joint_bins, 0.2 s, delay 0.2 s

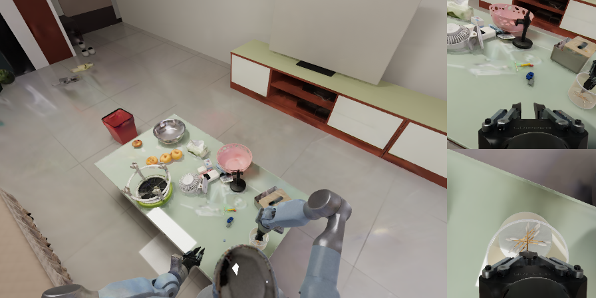R joints 41 64 -120 91 -91 26 9, 450 -158 38, 6 14 -99, -92 39 0, 1. L joints 1 -11 84 -133 -74 -11 -31, 361 144 174, 70 -42 -58, -38 -90 19, 22. Camera -103 45 1387, 69 -3 -73, -5 -100 -1

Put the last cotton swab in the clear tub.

143 123 128 138 129 134 133 29 128 128 128 128 128 128 128 55
